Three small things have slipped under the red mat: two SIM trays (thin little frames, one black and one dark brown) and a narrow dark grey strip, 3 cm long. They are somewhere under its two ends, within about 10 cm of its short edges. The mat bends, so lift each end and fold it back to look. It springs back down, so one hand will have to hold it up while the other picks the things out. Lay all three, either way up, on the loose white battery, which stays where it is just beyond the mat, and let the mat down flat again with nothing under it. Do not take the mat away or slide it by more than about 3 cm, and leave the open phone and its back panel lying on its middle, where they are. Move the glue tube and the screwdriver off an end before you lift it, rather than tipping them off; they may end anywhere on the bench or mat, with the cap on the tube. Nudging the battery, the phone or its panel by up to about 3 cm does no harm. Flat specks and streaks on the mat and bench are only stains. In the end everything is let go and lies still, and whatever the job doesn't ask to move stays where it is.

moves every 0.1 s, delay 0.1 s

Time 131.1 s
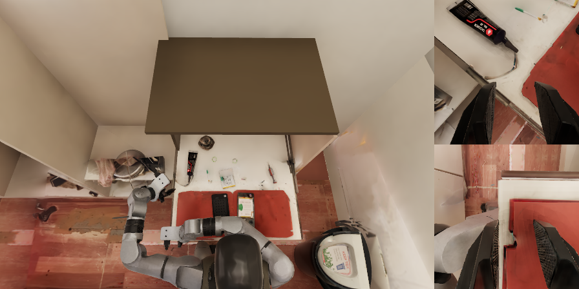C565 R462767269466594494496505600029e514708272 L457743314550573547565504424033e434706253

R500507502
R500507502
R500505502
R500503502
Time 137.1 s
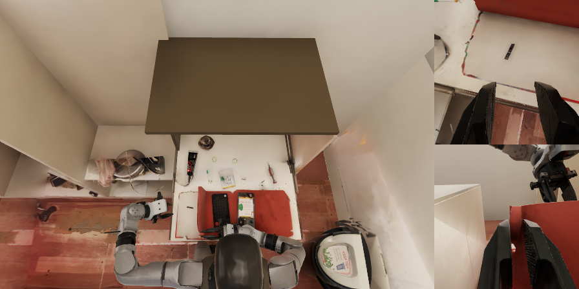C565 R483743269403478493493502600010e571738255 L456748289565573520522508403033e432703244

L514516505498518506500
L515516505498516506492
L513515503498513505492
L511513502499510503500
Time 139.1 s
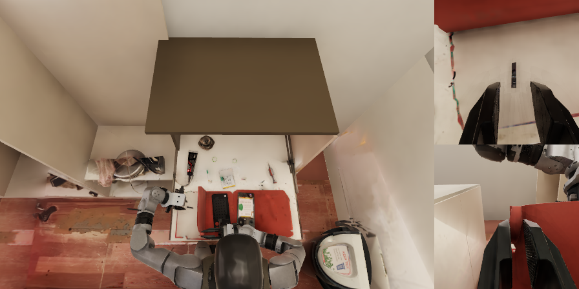C565 R483743269403478494493502600010e571738255 L467758294562578495485506401025e438713260

hold
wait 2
L504508499
L507517498
L507524497
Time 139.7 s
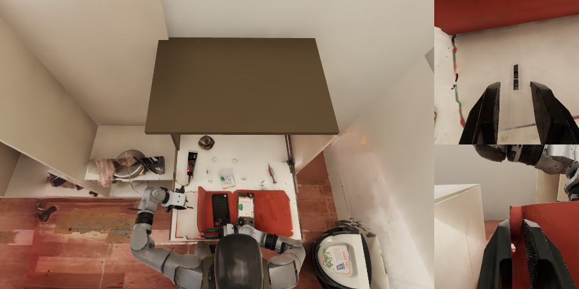C565 R483743270403478494493502600010e571738255 L468759294563578496485507401025e438714260

L505526497
L501519498
L499513498
L498509497
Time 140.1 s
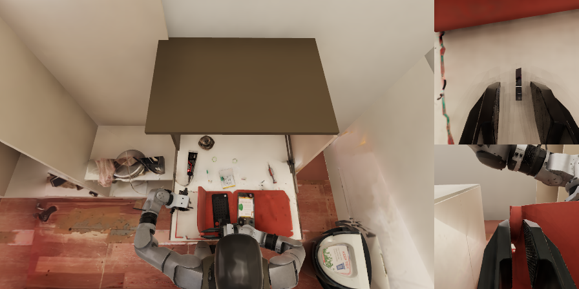C565 R483743270403478494493502600010e571738255 L470765294563578496484507401025e440717261

L499509497
L499507497500500501495
L499505498500500501495
L499505497499501501494
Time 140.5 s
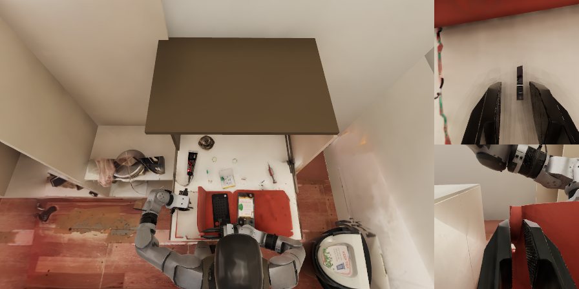C565 R483743270403478494493502600010e571738255 L470767294563578497485508402022e440718261

L499505496499501501494
L499504496498500501494e500497502
L499504496498500501494e499497501
L499505495497500501495
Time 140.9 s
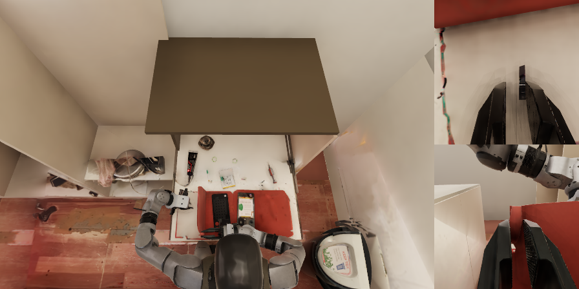C565 R483743270403478494493502600010e571738255 L470767295563578498485510402014e440718261

L499504496498501501495
L499504496498501501495
L499503497498500501495
L499503497
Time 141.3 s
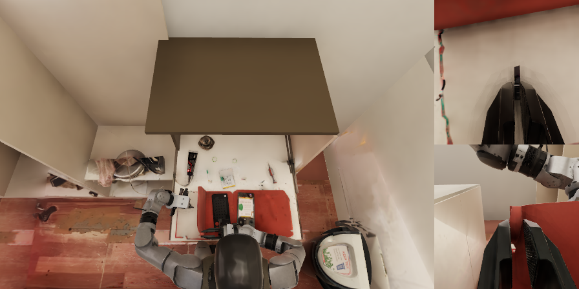C565 R483743270403478494493502600010e571738255 L470767295563578497484509402005e440717261

L499503497
L499503497
L499503497
L499495498499500500507
L499487498
L499482498
L502476503
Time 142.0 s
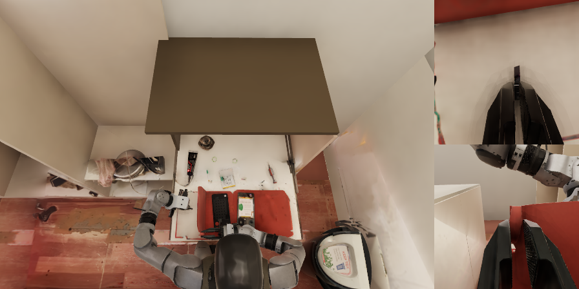C565 R483743270403478494493502600010e571738255 L469766293561579494484505401004e439716260

L504481505503500498500
L504486507504499498500
L504490508504499498500
L503491508504499498500
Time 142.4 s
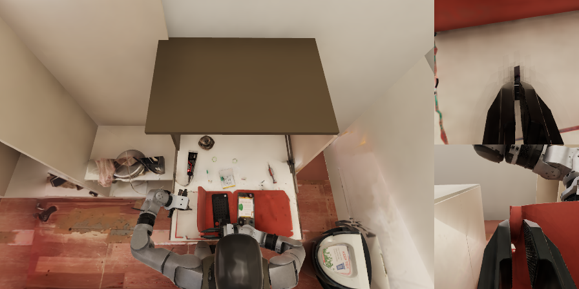C565 R483743270403478494493502600010e571738255 L469762292561579493484504401004e438713259

L502492507504500498500
L503492508504500498500
L502494506503500499500
L501497504
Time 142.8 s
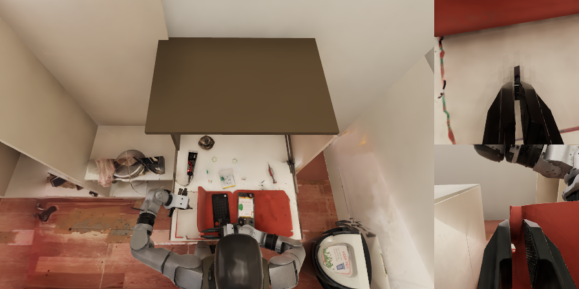C565 R483743270403478494493502600010e571738255 L469761293562579495484506402004e438713260

L500499502
hold
hold
hold
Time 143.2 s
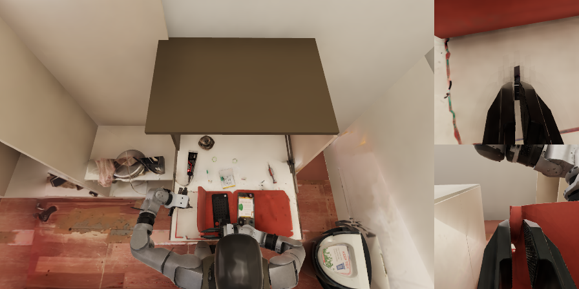C565 R483743270403478494493502600010e571738255 L470761294562578496484507402004e437713259

hold
L498496503500493500500
L497493506500485500500
L497491507499480499500
L499491507499478499500
L498490509500478499500
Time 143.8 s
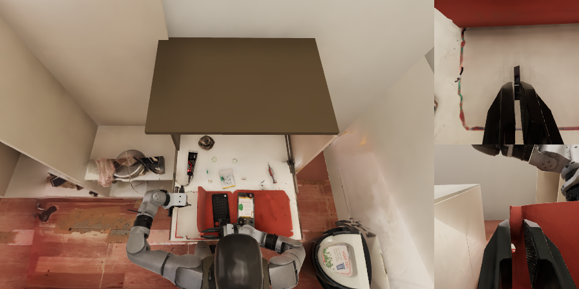C565 R483743270403478494493502600010e571738255 L469758296561579507502508400004e436709256

L498490509500478499500
L499490511499478499500
L499491512499477499500
L500490519499480500500
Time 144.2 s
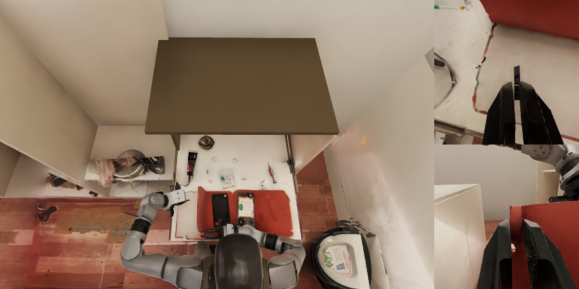C565 R483743270403478494493502600010e571738256 L469754300557578524529508405004e434704253

L501489525499483500500
R497500500500500497491 L502489533499488500500
R494501500500500493491 L502491536498490501500
R492501500500500491491 L499493538498491502500
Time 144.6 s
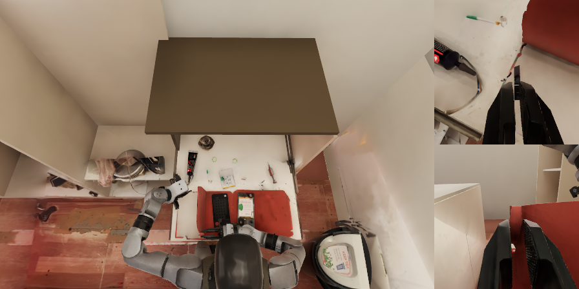C565 R483743270402480493493502600010e571738256 L473749311554577534545508411004e435704256

R494501499500500494491 L495499523498493503500
R490503499500500490491 L497501523498493503500
R485504499500500484491 L503498529498493502500
R487504499500500486491 L502498525499495502500
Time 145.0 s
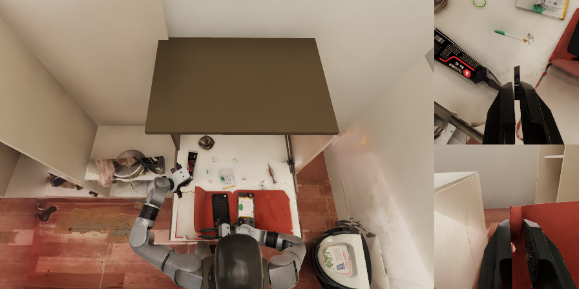C565 R480744269401491493493502600010e571736259 L475746322552577538552507415004e439707265

R487505498500500485491 L498503513498496503500
R484507498500500482491 L499504507499498503500
R480510497500499478491 L506502507
R481511497500499477491 L505502506500501502500
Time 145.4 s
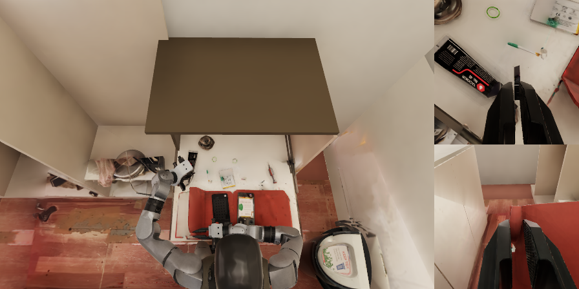C565 R475746269401512493494503600010e567734266 L476745328550578539555506417004e443708270

R482512499500500477491 L505502505500502502500
R483513501500501477491e463496516 L505502504500502502500
R484513501500501478491e460496512 L506502503500503502500
R486515503500501477490 L506502503500503502500
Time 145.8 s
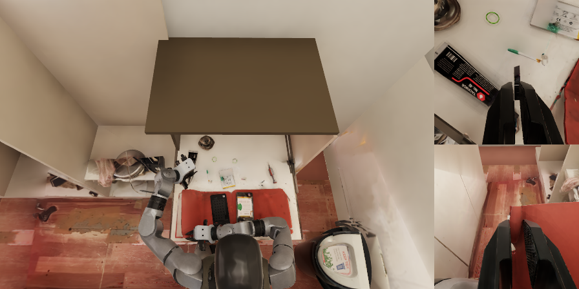C565 R468750268408539492493503600010e555731274 L479746329550578538554506416004e445708272

R488516504500501477491 L507502502500503502500
R488517504500502477491 L507502502
R489518505500502477491 L507503501500502502500
R490518505500502477490 L508503502e505506504
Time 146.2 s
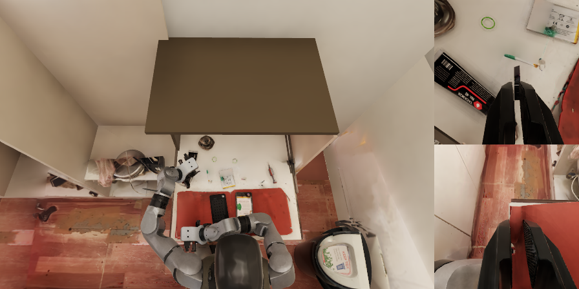C565 R464756267423563492492504600010e540728277 L481746330551578536552506415004e446709274

R492519505500502478491 L507502502501502502500
R493519505500502478491 L507500502501502501500
R495518505500502480491 L506500502501502501500
R497518505500502482491 L509502501501503501500
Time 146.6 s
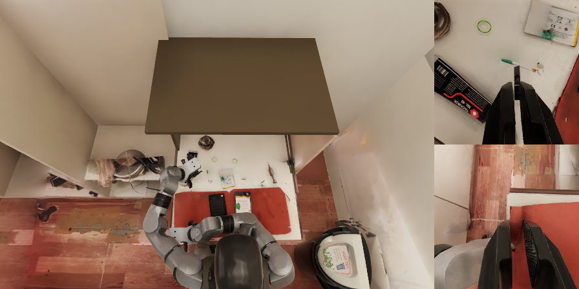C565 R461762267442581493493504600010e526721276 L484747330551578535550506414004e448710275

R499514504499503486491 L508501502501502502500
R500512504499502489490 L508501503501503502500
R501507503499502494519 L508501502501503502500
R502504504500502497519 L507502502501502502500
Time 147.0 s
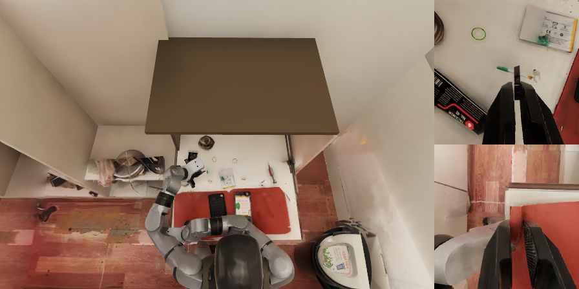C565 R460766268455589493495505600012e519715273 L487747330552578534548506413004e449711276

R507490504500501499513 L508502501501502502500
R512479504 L509502501501503502500
R522476508499503503500 L508502501501503502500
R528480511499504507500 L507501501501503502500
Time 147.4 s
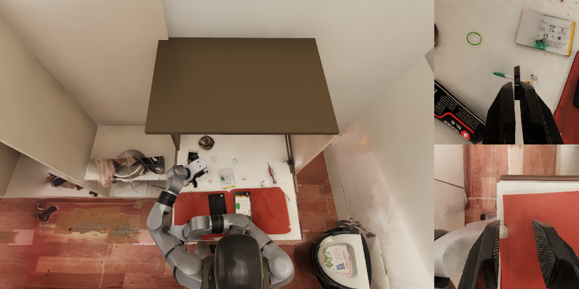C565 R463763270456590495497504600027e521715275 L489748330553578533546506412004e450711277

R531484515500505509500e540514518 L505501501
R530484515501503509500e541507517 L505501501
R530485513500504510500 L506502501501502501500
R530487511500503510500 L506502501
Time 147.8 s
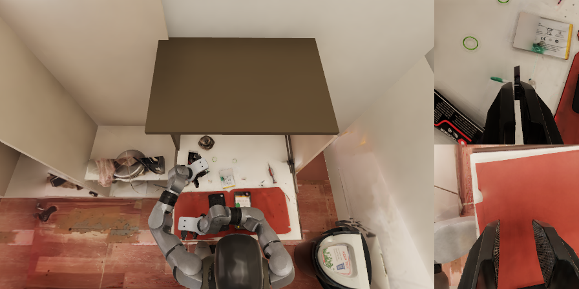C565 R476759277448586500504503600027e534720280 L491749330554578532545506411004e451711278

R519488509500502508500 L504501501
R520489511501503507500e533494506 L504501501501502502500
R525490513500506507500e539493505 L505501501501502502500
R533490517501508507500 L506502501501503502500
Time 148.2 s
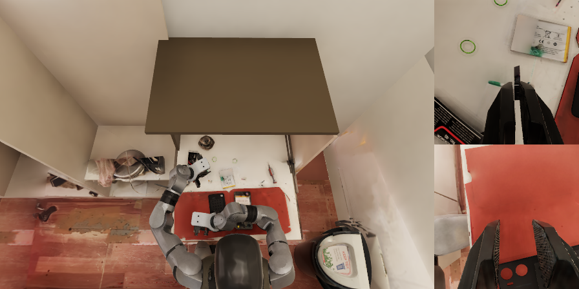C565 R485756282441581504510502599027e547722282 L493749330554578531544506410004e452712278

R518490506499504507500 L504501501501502502500
R520489511501506505500 L504501501
R525490516501509505500 L504501501501502502500
R534491521501512504500 L506501500501503502500
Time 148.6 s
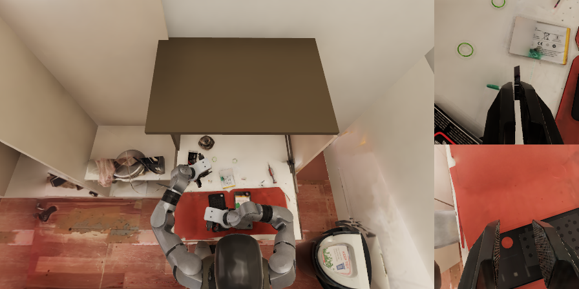C565 R495754286438578509518503598027e560721281 L494750330555578531543506410004e453712279

R521491513501508504500e527491492 L505501500501502502500
R521490515502508504500e527490491 L504501500
R527491517502510504500 L505501500501502502500
R534491519502512505500 L507501500501503501500
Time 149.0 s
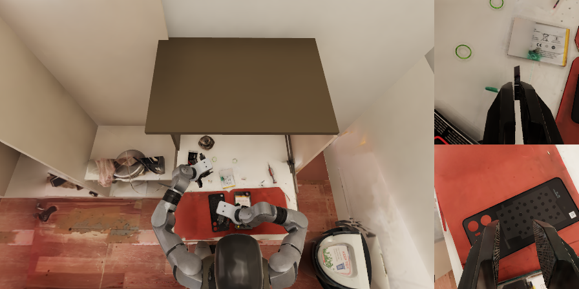C565 R506753290437576517529503596027e571719277 L495750330555578530542506409004e453712279

R522490517503509504500 L506501500501503501500
R522490518503508504500 L505501501501502502500
R528491519502510504500 L505501500501502502500
R538492523503513504500 L506502500501503502500
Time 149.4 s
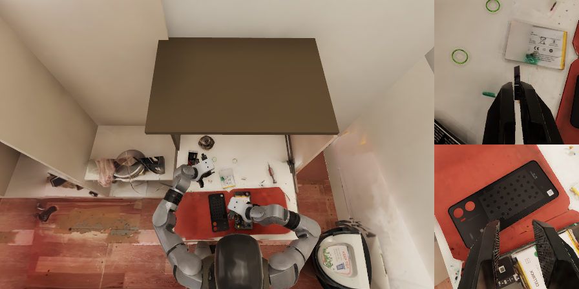C565 R516752294437574523539504592027e580717270 L497750330555578529540506409004e454712279

R524491518503509504500 L504502500
R525490519504508503500 L507503499501502502500
R530491519503508503500 L511504498501502502500
R540493523503511502500 L515506497501503502500
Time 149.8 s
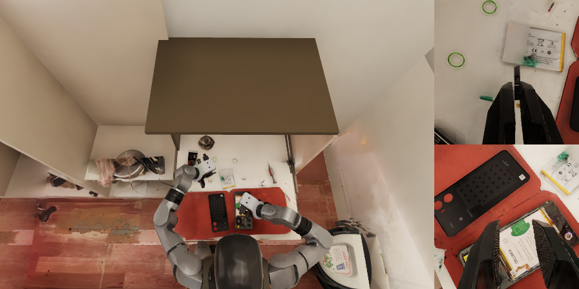C565 R526751299437572531548505587027e587714262 L498751330556578529539506408004e455713280

R528492519504508503500 L511505497501503501500
R529491519504505502500 L511507496500503502500
R534492519503503501500 L514509494501503502500
R542493522503503499500 L518511492501504502500
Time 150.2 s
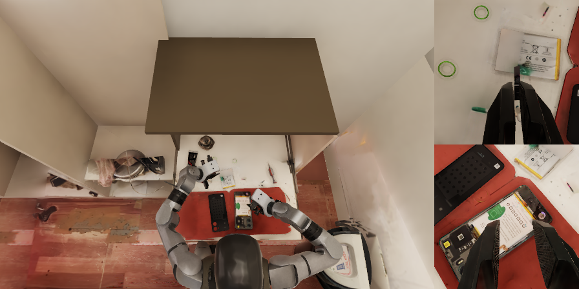C565 R536750303438570535554506584027e592710255 L502753329556578528537506407004e457714280

R531494518503502500500 L513508494501503502500
R532494517503502500500e502497493 L513508494501503501500
R537495517502503499500 L513510492501503501500
R546495520502504498500 L517512490501504501500
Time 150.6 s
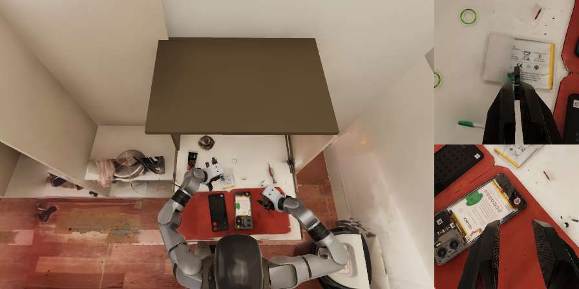C565 R546750307438569536555506583027e593707251 L507756327557578527535506407004e458716280

R534494516503503499500 L513508492501504502500
R536495515502503499500 L512508493501503502500
R539495515502502499500 L512509493501503502500
R547496518502503498500 L515510491501504501500
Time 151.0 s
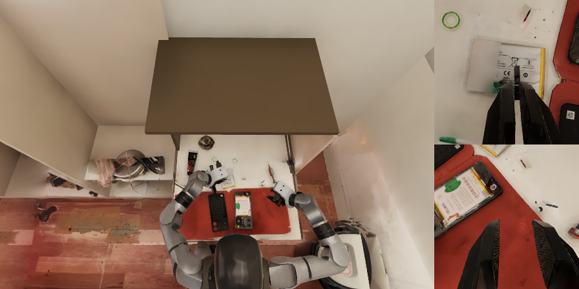C565 R557749311438569537556506583027e594706250 L511759324557578525533506406004e459718280

R536497513502503498500 L511507493501503502500
R535497512501503498500 L506504496501503502500
R534497511 L503502498
R536497512501503499500 L503501499
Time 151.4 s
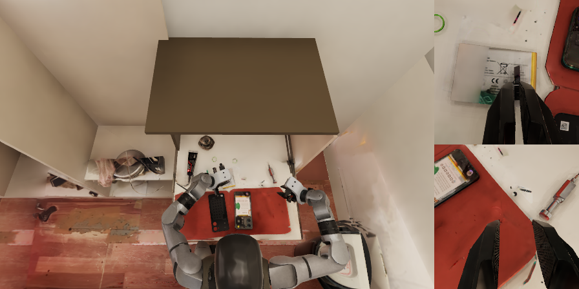C565 R569749315439569538556505583027e593706252 L514761322557578524531506405004e460719280

R532498508501503499500 L502500500
R526498507501503499500 L502500500
R522497506501502499505
R519497505500502499505
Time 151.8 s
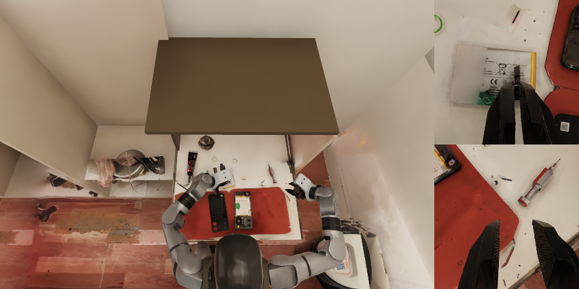C565 R577749318439569539557504582028e592707255 L514761322557579524530507405004e461720280

R518497504
R515497504
R514497504
R513497503
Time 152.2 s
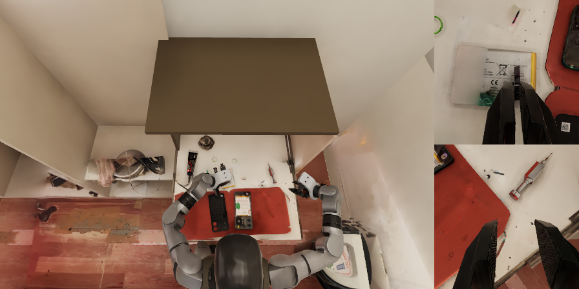C565 R581750319440570538557504582032e591708258 L514761322557579524530507405004e461719280

R513497503501503499500
R512496503
R509496503
R507496502
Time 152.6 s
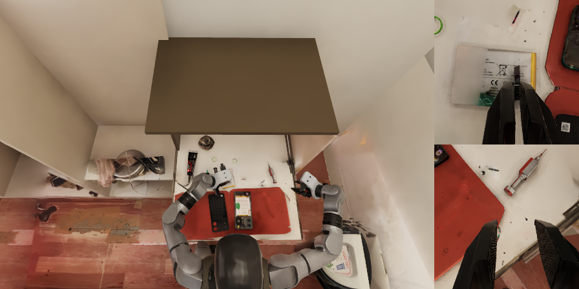C565 R583750319440571539557504582032e591708259 L514761322557579524530507405004e461719280

R506496501
R506496501
R506496501
R506496502
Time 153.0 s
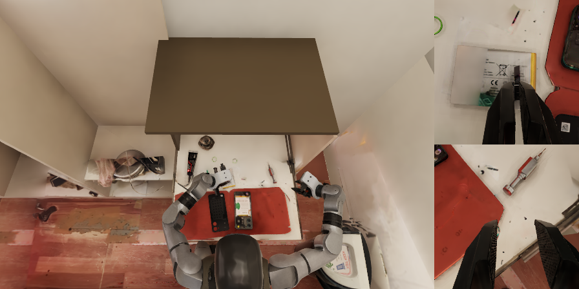C565 R584750319441571539557504582032e591708259 L514761322557579524530507405004e461719280

R504496502
R503496501
R501498500
hold
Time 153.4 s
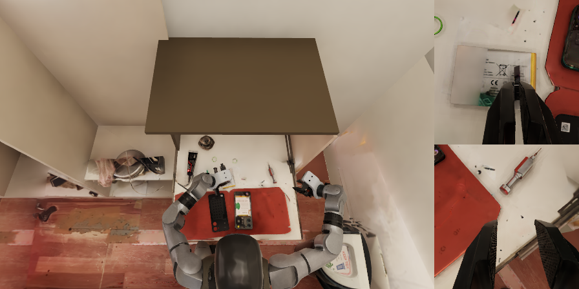C565 R585749320441570540558503581032e591708259 L514761322557579524530507405004e461719280

hold
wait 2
L502503500
L504506499
L504508500
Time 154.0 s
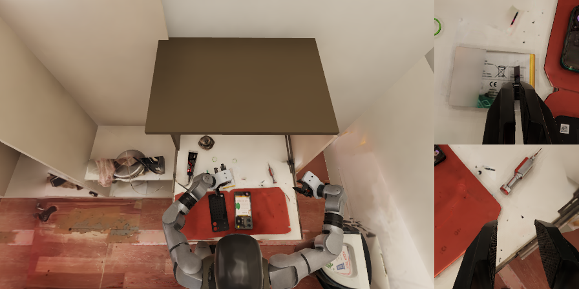C565 R585749320441570540559503581032e591708259 L515761322557579523529507405004e461720280

L501508500
L499509500
L499510500
L499509500
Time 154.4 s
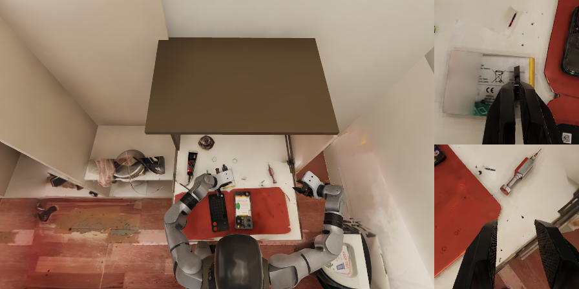C565 R585749320441570540559503581032e591708259 L516763322557578523529508405004e462721280

L498506500
L498504500
L498503499499499500514
L498503499499499500511
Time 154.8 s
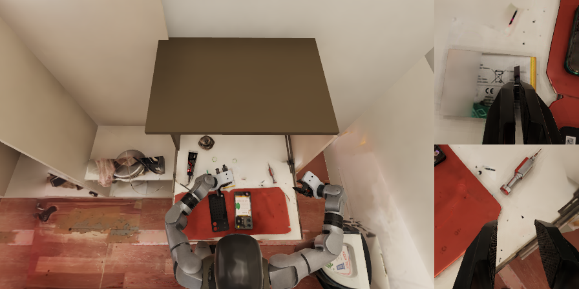C565 R585749320441570540559503581032e591708259 L516765322557578524529508405007e463721280

L498503499499499500505
L499502500
hold
hold
